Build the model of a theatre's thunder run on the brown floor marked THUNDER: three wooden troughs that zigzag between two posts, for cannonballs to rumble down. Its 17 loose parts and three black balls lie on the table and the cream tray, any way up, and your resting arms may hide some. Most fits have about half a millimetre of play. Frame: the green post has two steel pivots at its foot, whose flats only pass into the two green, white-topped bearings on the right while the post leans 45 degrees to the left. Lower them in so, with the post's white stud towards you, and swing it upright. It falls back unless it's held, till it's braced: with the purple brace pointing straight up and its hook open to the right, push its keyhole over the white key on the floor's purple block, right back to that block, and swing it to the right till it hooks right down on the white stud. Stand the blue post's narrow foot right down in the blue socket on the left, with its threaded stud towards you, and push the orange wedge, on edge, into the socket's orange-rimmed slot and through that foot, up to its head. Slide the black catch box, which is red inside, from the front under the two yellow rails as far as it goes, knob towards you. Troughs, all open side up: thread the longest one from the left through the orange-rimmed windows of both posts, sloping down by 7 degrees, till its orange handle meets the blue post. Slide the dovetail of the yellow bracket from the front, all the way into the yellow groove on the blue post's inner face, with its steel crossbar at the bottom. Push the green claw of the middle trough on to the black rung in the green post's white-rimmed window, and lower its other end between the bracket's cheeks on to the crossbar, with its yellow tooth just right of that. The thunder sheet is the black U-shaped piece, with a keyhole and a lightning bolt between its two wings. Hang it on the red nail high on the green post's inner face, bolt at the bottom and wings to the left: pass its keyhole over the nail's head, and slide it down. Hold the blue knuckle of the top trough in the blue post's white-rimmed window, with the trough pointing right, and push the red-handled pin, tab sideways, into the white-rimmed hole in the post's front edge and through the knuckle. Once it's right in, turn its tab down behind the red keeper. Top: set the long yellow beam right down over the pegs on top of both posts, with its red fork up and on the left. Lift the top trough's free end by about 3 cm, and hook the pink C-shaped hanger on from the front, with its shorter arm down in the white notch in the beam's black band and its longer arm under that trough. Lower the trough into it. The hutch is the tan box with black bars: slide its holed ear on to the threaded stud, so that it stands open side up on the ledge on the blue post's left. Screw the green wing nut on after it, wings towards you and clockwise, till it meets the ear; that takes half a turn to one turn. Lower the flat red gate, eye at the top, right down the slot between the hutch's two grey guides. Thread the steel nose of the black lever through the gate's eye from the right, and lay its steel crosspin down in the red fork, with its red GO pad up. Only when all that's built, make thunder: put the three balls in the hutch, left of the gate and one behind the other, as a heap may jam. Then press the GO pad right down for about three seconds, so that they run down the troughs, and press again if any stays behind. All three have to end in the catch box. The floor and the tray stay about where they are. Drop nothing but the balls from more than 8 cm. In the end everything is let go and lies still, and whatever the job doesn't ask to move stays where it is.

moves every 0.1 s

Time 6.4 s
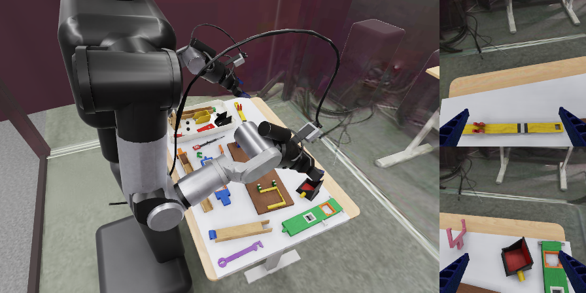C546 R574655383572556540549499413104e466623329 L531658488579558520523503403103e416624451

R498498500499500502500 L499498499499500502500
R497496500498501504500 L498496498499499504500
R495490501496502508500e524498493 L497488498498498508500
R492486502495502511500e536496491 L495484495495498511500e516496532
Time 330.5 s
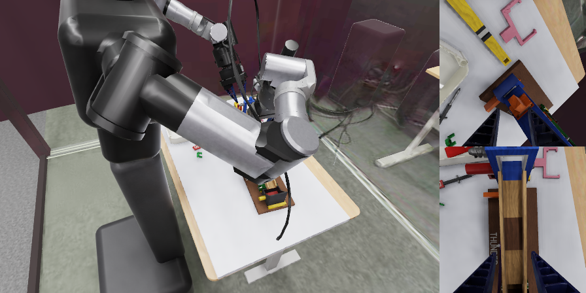C546 R536649421489590541597500525042e528587332 L524666477537586464586454477034e442575508

L508514512510489510500
L508515512510489510500
L507516512510489509500
L505517512510489509500
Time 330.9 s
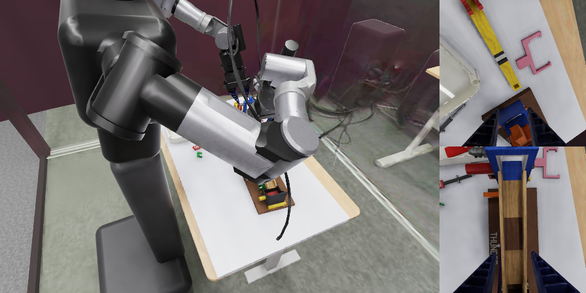C546 R536649421489590541597500525042e528587332 L527673483529594483594469487034e451574505

L504518511510488509500
L505518511511488508500
L504519510511488507500
L503520509512488507500
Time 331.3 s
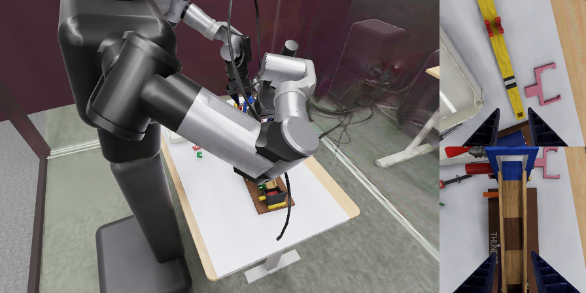C546 R536649421489590541597500525042e528587332 L528681488519598503598481502034e460577500

L502519508511488506500
L502516506510490505500
L501513506508492504500
L501510504506494503500
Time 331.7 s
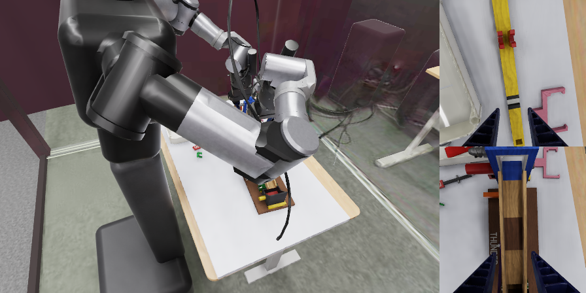C546 R536649421489590541597500525042e528587332 L528688490511598517598486514034e467581493

L501508504505495502500
L501507503505496502500
L501506502504496502500
L501505502504496502500
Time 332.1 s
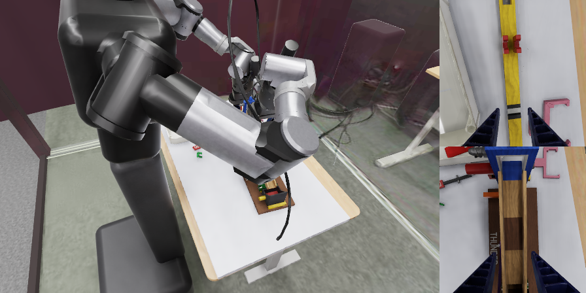C546 R536649421489590541597500525042e528587332 L528691491507597524597488520034e470584489

L501505502504497501500
L501506501504497501500
L500504502503498501500
hold
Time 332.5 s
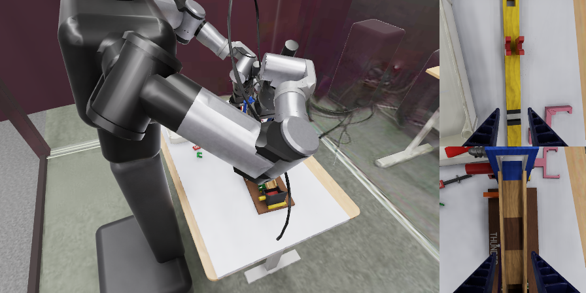C546 R536649421489590541597500525042e528587332 L528693491505596528597488522034e472585485

hold
hold
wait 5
L500507502
L501513504499500501500
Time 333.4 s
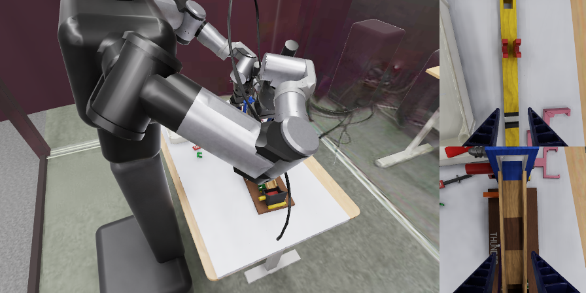C546 R536649421489590541597500525042e528587332 L529694492505596528597488522034e473586484

L499515503
L499512504
L499510502
L499509502
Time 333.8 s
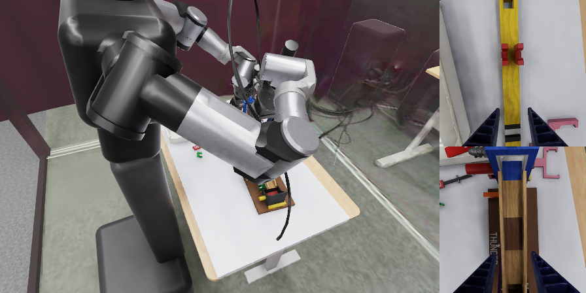C546 R536649421489590541597500525042e528587332 L529698494505596528597489522034e474589481

L499508501
L499508501
L499508500
L499508500
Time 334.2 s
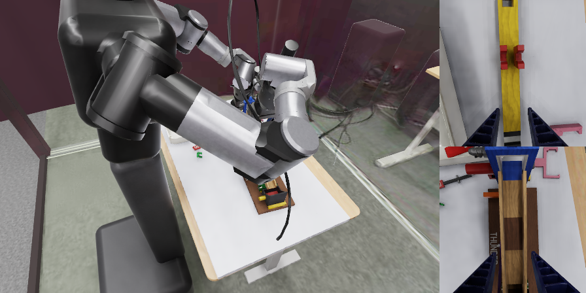C546 R536649421489590541597500525042e528587332 L529701494505596528597489522034e474591478

L499505500
L499502500
hold
L499501499
L499501499
L499501499
L499501499
L499501499
hold
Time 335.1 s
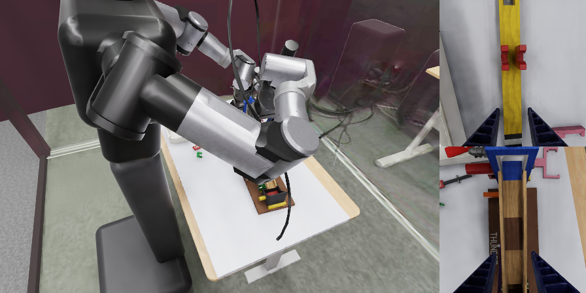C546 R536649421489590541597500525042e528587332 L529702494504596528597489522034e474592477

L499501500500500500465
L500501500500500500465
L500500500500500501479
L500500500500500501480
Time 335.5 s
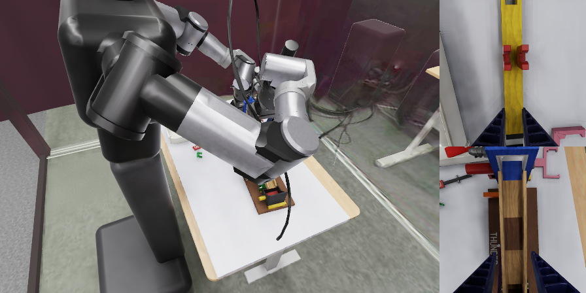C546 R536649421489590541597500525042e528587332 L529702494504596527597490522020e474592477

L499500500500500500480
L499500500500500500480
hold
hold
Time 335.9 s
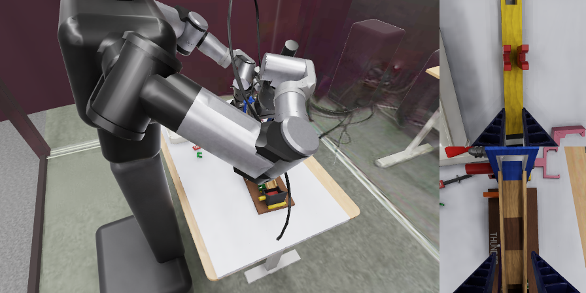C546 R536649421489590541597500525042e528586332 L529702494504596527597490523020e474592478

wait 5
R506498499 L500497500
R511495498 L500494500
R521487492502503500500 L502484501
R527481487503505500500 L503476502
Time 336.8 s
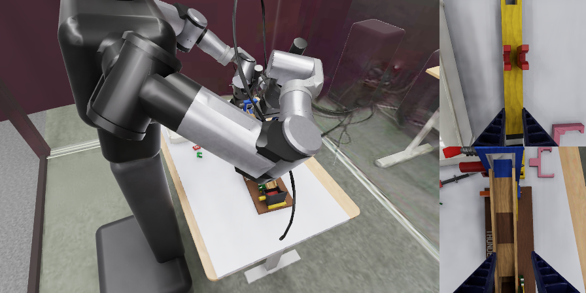C546 R541646419489590543597500523042e528584329 L528698494503596527597490523020e474589480

R527474478504509501500 L507468500
R521470472505511502500 L510464497
R512468465507513502500 L517458489499500500490
R504468462508514503500 L519455482
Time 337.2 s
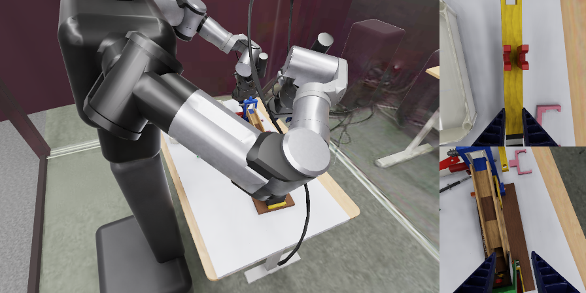C546 R548633406495586551600502507042e525579314 L531684492502596527597492523020e474581486

R497470459508514504500 L521454474498500500490
R494471459508514504500 L519455470
R492479464507512503500e469488454 L517462471
R491486470507510503500e468491462 L514468472498501500490
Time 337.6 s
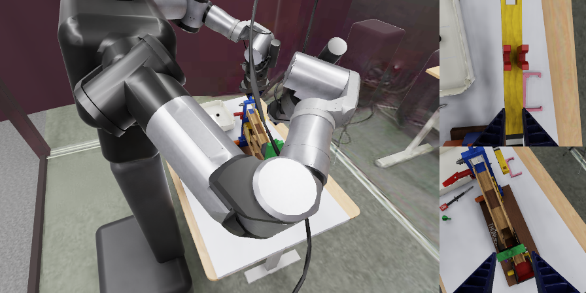C546 R546623391501579561599508489042e515572295 L537668481500597526597493524020e479574484

R491489472507509503500 L511472474
R494495475505508503500 L512471474
R495501480504507503500 L510472472499500500490
R495503482504507502500 L510473472
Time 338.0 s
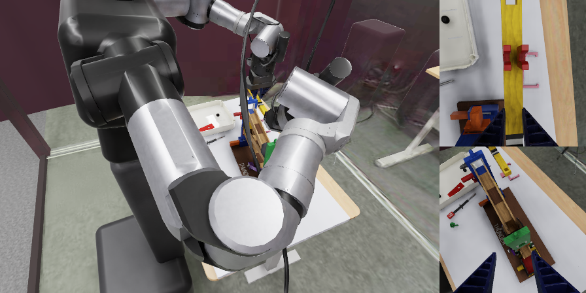C546 R543621382505574567597514478042e504569284 L540658471499597524597495524020e483569480

R497504487503505501500 L510473472499500500490
R499505492502503501500 L509473472
R500504496 L509474472498500500490
R500503498 L507475472
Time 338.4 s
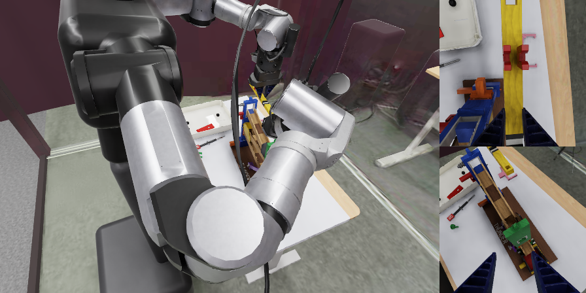C546 R542623379506573568596515475042e499569282 L542648460498597523597496524020e487565475

L507475471
L506476470499500500490
L505477469
L504478469499500501490e509483480
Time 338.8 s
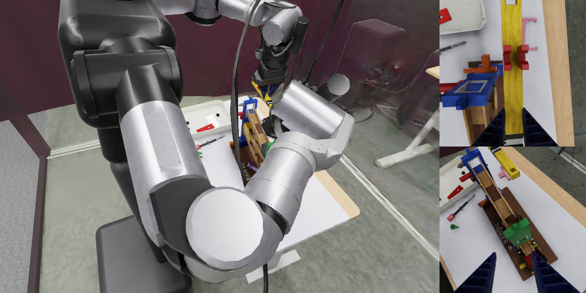C546 R542623379506573568596515475042e498569281 L543639447496598521597498525020e490562468

L503479467e509482479
L501482470
L496485468499500500490
L495487467
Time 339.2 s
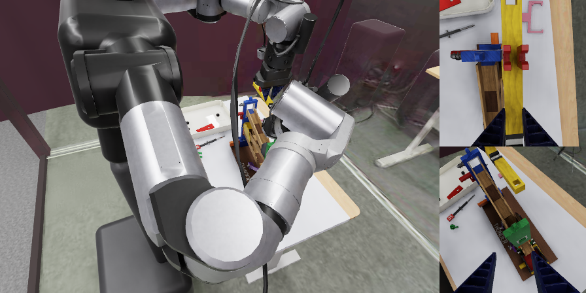C546 R542623379506573568596515475042e498569281 L542633435495598520597499525020e493557461

L498491479
L496496484
L494498484e502490493
L493497481e502488491
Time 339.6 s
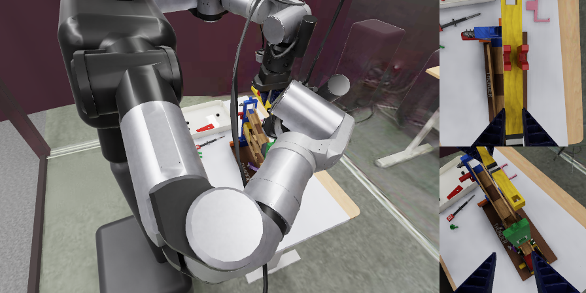C546 R542623379506573568596515475042e498569281 L540632427495598519597500525020e494555458

L496497488
L497498489
L497499490
L497499492
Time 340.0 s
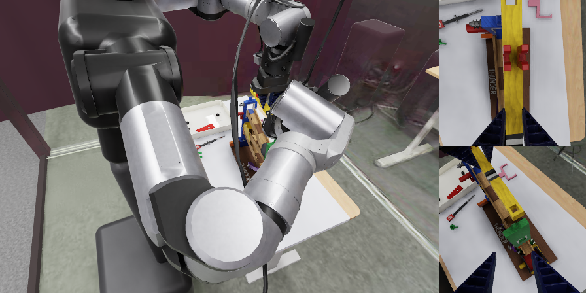C546 R542623379506573568596515475042e498569281 L538632424496598520597499525020e494553456

L497500493
L497500493e501492495
L497500493e501491495
L499499496
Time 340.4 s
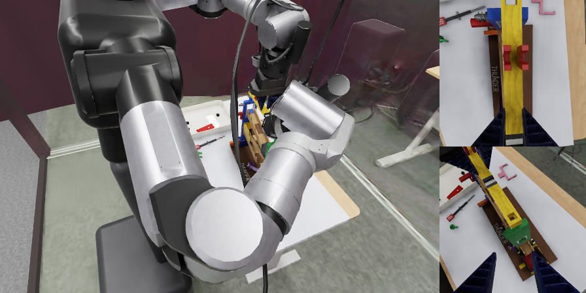C546 R542623379506573568596515475042e498569281 L537632421496598520597499525020e494552455

L500499497
L500499498
hold
hold
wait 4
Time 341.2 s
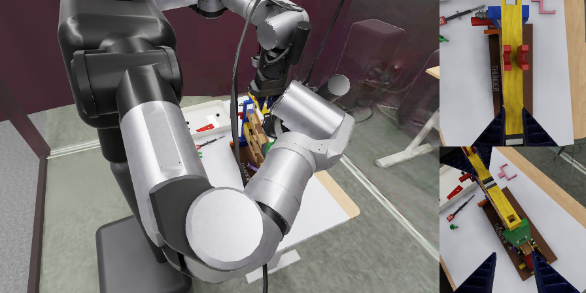C546 R542623379506573568596515475042e498569281 L537632421496598520597499524020e494552455

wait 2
L500500499500499500504
L499500499501499499500
L499502499501500497500
L499503499502500497500
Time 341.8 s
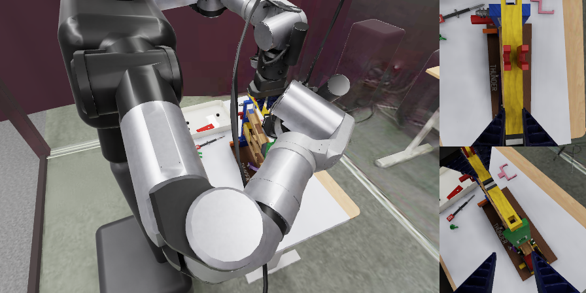C546 R542623379506573568596515475042e498569281 L536633420498598521597496526020e494551455

L499505500500500498500
L500506500
L499507501
L499508501
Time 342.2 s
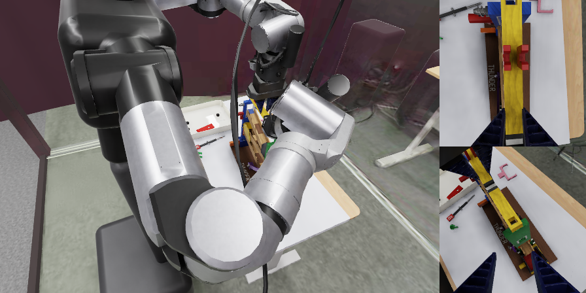C546 R542623379506573568596515475042e498569281 L537634420500598520597495526020e494552456

L499508501
L499507501
L499506501
L499506501501500501500
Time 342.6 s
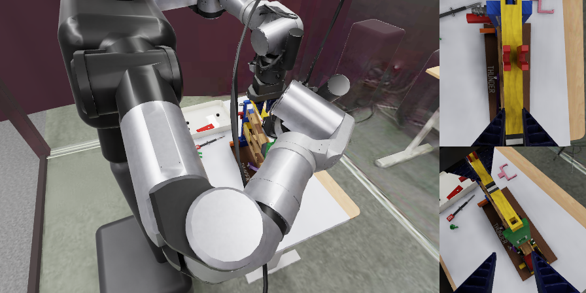C546 R542623379506573568596515475042e498569281 L537636421500598521597495526020e494553456

L499507500502500501500
L499507500503500501500
L499507500503500501500
L500507500503500501500
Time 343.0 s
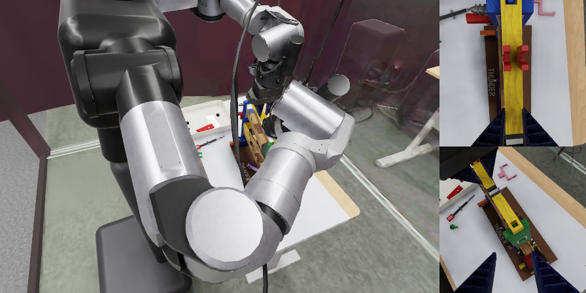C546 R542623379506573568596515475042e498569281 L536639420499597524597495526020e494554454

L500506500
L500505501
L500505501
L499505500
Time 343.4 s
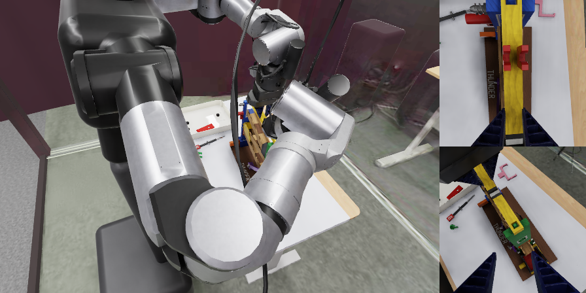C546 R542623379506573568596515475042e498569281 L536640421498597525597495526020e495555452

L499504500
L499503500
L500502500
L500502500
L500500500
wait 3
L500500500500500500514
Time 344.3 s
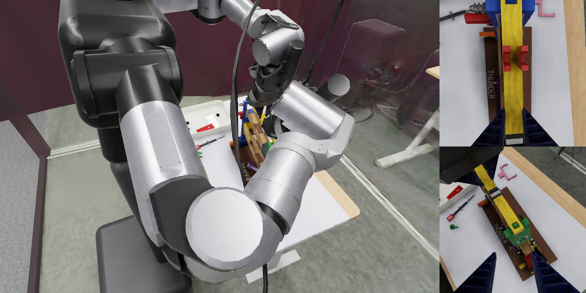C546 R542623379506573568596515475042e498569281 L536640421498597525597495525022e495555452

L500500500500500500508
L500500500500500500505
hold
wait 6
L500497499500500500509
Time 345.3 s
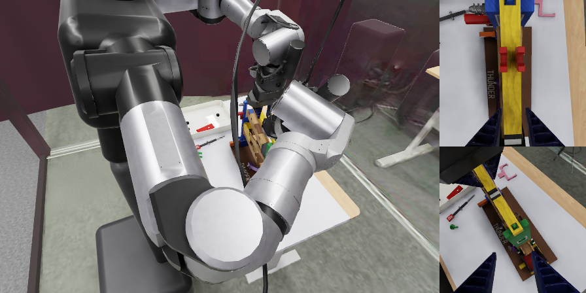C546 R542623379506573568596515475042e498569281 L536640421498597525597495525030e495555452

L500494498500500500509
L501485496500500500506
L502478495
L506472502500499499500
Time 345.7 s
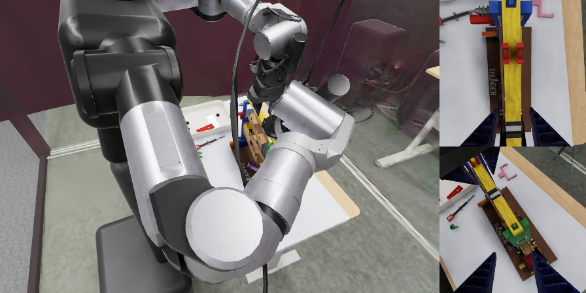C546 R542623379506573568596515475042e498569281 L537634420498597525597496525037e495552452

L508470510499497498500
L513476521499493496500
L514483527499491496500
L511490523499493497500
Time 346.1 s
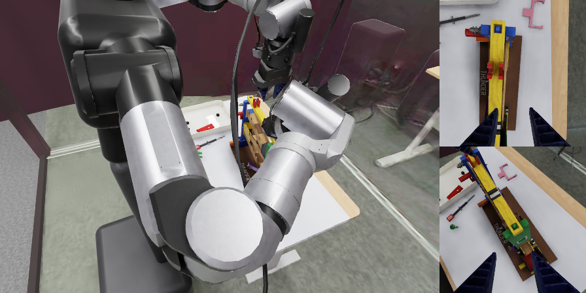C546 R542623379506573568596515475042e498569281 L541626428500597524594492534037e493548457

L511498524499490495500e495492516
L513505528498487494500e494495520
L509504525499490496500
L507509523498489495500
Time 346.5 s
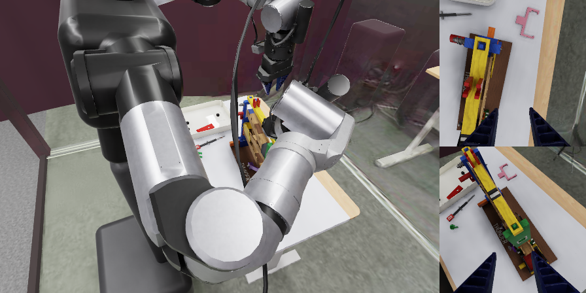C546 R542623379506573568596515475042e498569281 L546627437503598521586486549037e492546464

L509515526498486494500
L505513522499490497500
L505515518498489496500
L508519524497485494500
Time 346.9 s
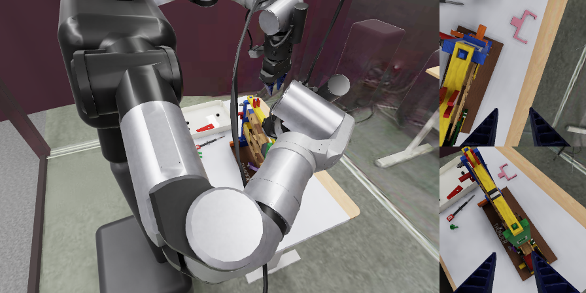C546 R542623379506573568596515475042e498569281 L549633446507598519575482564037e490549470

L503516520498490497500
L503517517498490496500
L506521520497486494500
L501518518498490497500
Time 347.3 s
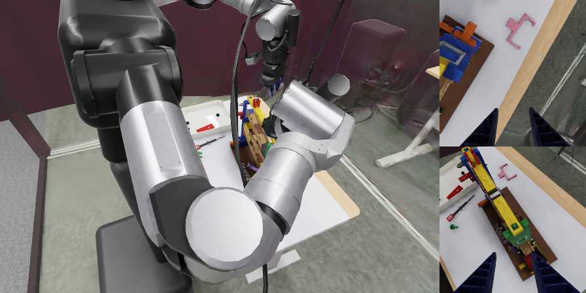C546 R542623379506573568596515475042e498569281 L551640454510598517562480576037e487553475

L502519516497490497500
L505523519496486495500
L501519518498489497500
L500519516498489497500
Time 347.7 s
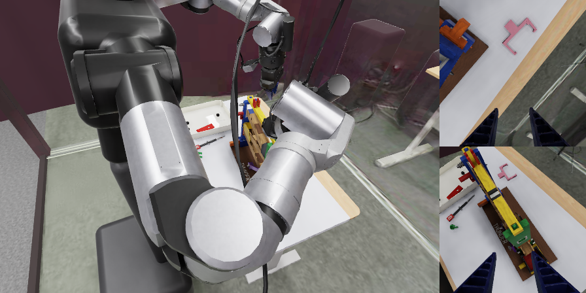C546 R542623379506573568596515475042e498569281 L552648460513598515547481586037e485557479

L503525519496486495500
L500521517497490497500
L499521516497489497500
L501525517496486495500
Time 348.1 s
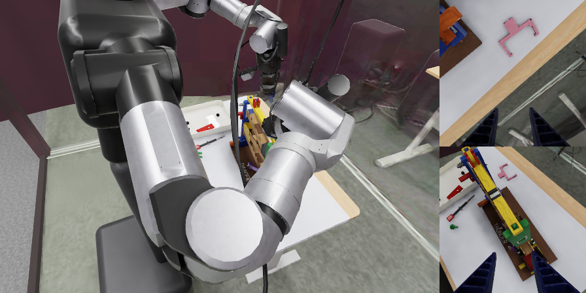C546 R542623379506573568596515475042e498569281 L553657466516598512531484594037e483562482

L498522516498489497500
L498522514497490497500
L499527515495487496500
L496524515497489498500
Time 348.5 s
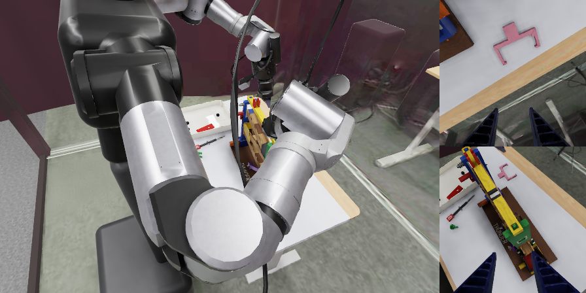C546 R542623379506573568596515475042e498569281 L553667472519598510514487598037e480568484

L495523513497489497500
L495529511496487496500
L491527512496489498500
L490526508496490498500
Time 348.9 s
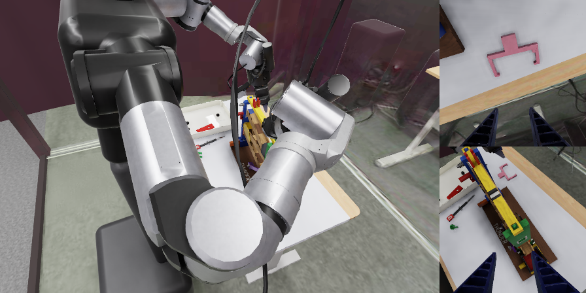C546 R542623379506573568596515475042e498569281 L551677476522597508497493600037e478574486

L488528506496489497500
L485529507497490498500
L485522503498493499500
L486517500498495499500
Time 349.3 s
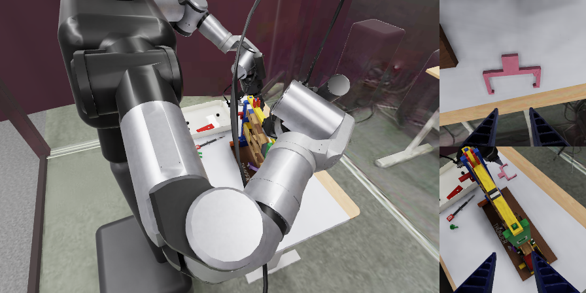C546 R542623379506573568596515475042e498569281 L546686477524597507484497599037e474580487

L487514498498497499500e489511505
L489512499499498499500e490510505
L492508498498497499500
L494506498
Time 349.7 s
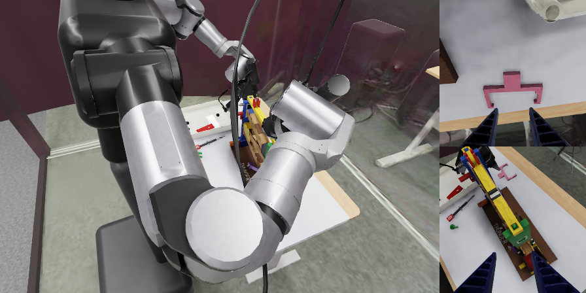C546 R542623379506573568596515475042e498569281 L542691477525597506481499598037e471583488

L495505499
L495504498
L494504498500499500500
L493504498e492509502
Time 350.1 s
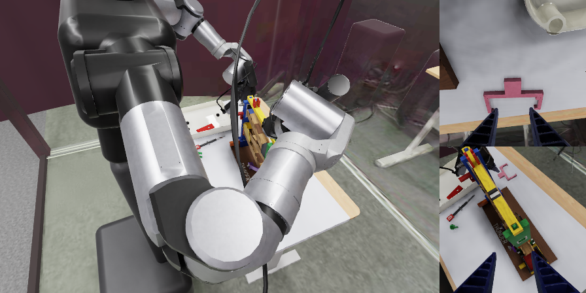C546 R542623379506573568596515475042e498569281 L540692476525597506480499598037e470584489

L494504498e491510502
L497502499
hold
hold
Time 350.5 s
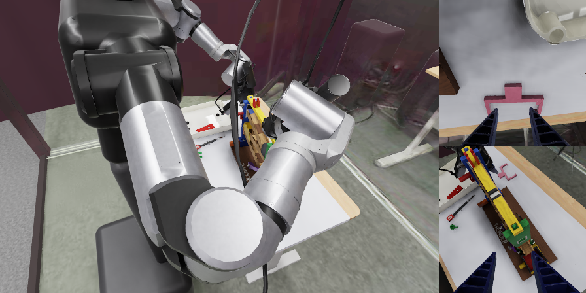C546 R542623379506573568596515475042e498569281 L539693476525597506479499598037e468586489

hold
L502507501
L504514501499499500500
L504515499
L504512501
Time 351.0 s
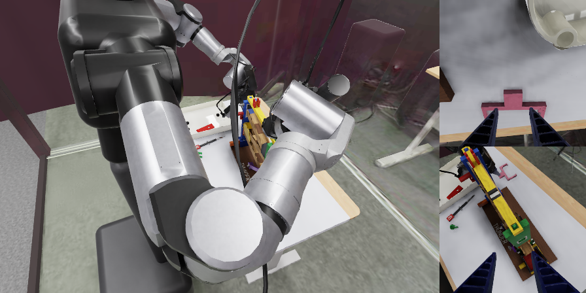C546 R542623379506573568596515475042e498569281 L540698476525597505479500598037e469589486

L503509501
L502508500
L502508499
L503508499
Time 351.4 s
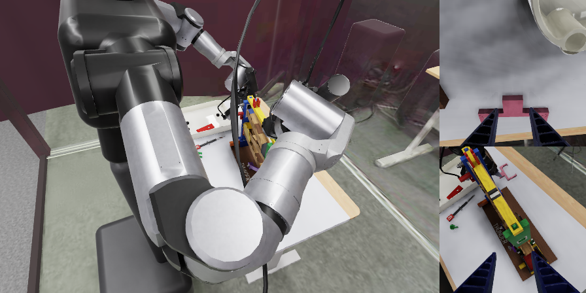C546 R542623379506573568596515475042e498569281 L541701477525597505479500598037e470591483

L502507500
L502506500
L501504499
L501501498
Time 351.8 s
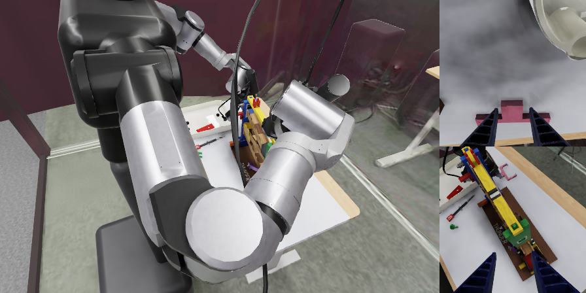C546 R542623379506573568596515475042e498569281 L541703477525597506479500598037e471593481

hold
hold
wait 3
L501500499500500500462
L501500499500500500462
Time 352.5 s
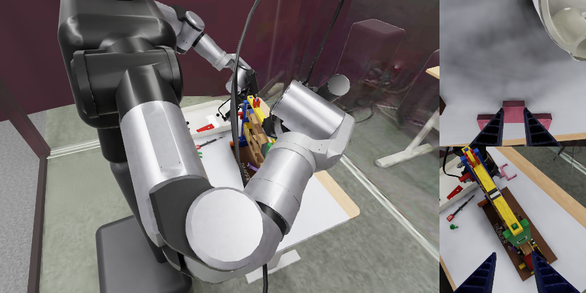C546 R542623379506573568596515475042e498569281 L541703476525597505479500598024e471593481

L501500500500500500476
L500500501500500500477
L500500501500500500477
L500500501500500500477
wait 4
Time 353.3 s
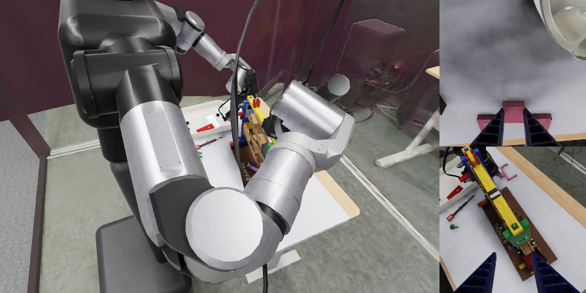C546 R542623379506573568596515475042e498569281 L541703476525597505479500598023e471593481

R500500500501502502478 L500496501
R499501501501504504478 L500493501
R497502502501507508487 L500484502
R495504503501509511500 L500477502
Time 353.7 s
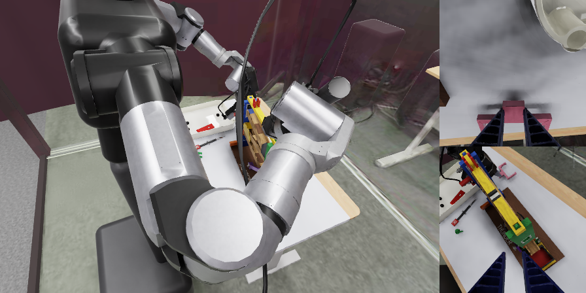C546 R542624379506572569592523468021e498569282 L541699477525597505478500598023e470590485

R494504504502511513500 L493474508501503500490
R494505504503512514500 L486474512501505500490
R494505504502511513500 L478478517501508501490
R494505503501510512500 L475481516501511501490
